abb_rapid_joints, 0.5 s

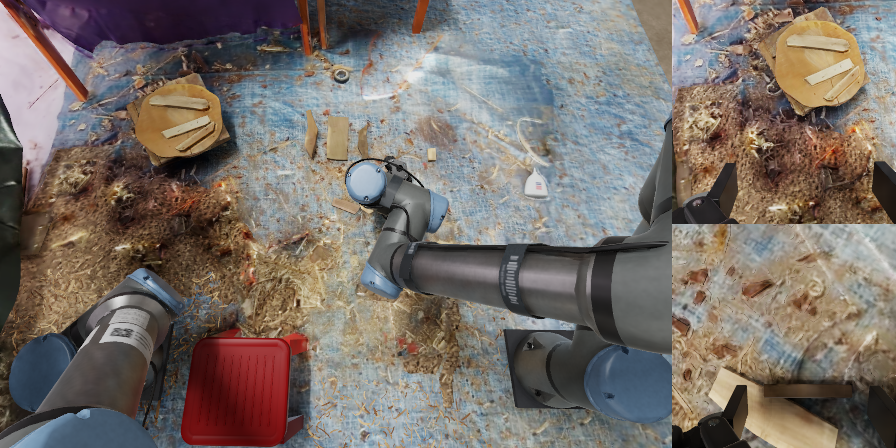R joints -25 -119 -117 -36 69 117, 424 -102 25, 30 -18 -93, -77 -62 -13, 79. L joints -44 -54 -111 -85 72 40, 370 542 472, 45 1 -89, 4 -100 1, 87. Camera 73 0 821, 33 1 -95, 2 -100 -1
T_ROB_R: MoveAbsJ [-25.4,-118.7,-117.4,-35.9,69.1,116.6], vmax, fine, tool0;
T_ROB_R: g_MoveTo 79.4;
T_ROB_L: MoveAbsJ [-44.0,-54.2,-110.8,-85.2,71.5,39.9], vmax, fine, tool0;
T_ROB_L: g_MoveTo 87.5;

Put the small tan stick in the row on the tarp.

T_ROB_R: MoveAbsJ [-25.6,-119.3,-117.4,-35.3,69.1,116.5], vmax, fine, tool0;
T_ROB_R: g_MoveTo 76.0;
T_ROB_L: g_MoveTo 87.6;
